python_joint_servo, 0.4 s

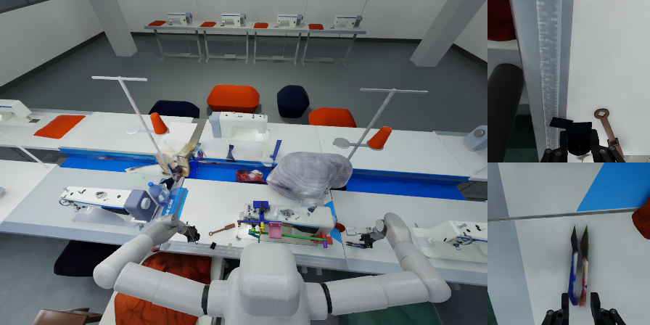R joints -37 101 -1 -72 17 -12 56, 282 -625 70, 0 0 -100, 99 -15 0, 25. L joints 29 114 5 -102 140 3 50, 316 357 91, -1 -34 -94, 100 -1 0, 25. Camera -42 72 1210, 64 0 -77, -1 -100 -1
right.servo_j([-0.647, 1.769, -0.022, -1.259, 0.299, -0.213, 0.981])
right.gripper.move(0.025)
left.servo_j([0.507, 1.983, 0.095, -1.783, 2.440, 0.057, 0.864])
left.gripper.move(0.025)

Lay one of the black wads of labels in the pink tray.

left.servo_j([0.395, 1.933, 0.173, -1.787, 2.422, 0.060, 0.856])
left.gripper.move(0.005)
